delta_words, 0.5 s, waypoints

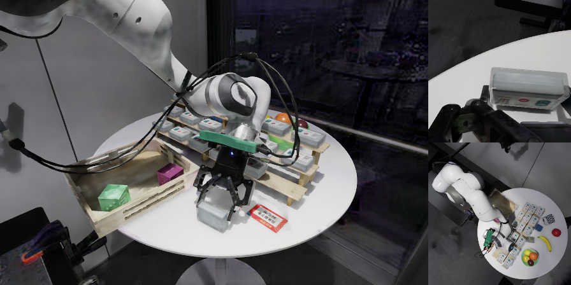R -7 423 414, -35 71 -62, -87 0 49, 76. Camera 453, -1 49 87, 100 1 0

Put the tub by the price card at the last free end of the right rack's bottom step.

R right 20 up 35 away 5 tipaway 12 cw 1 tipright 8 close 40
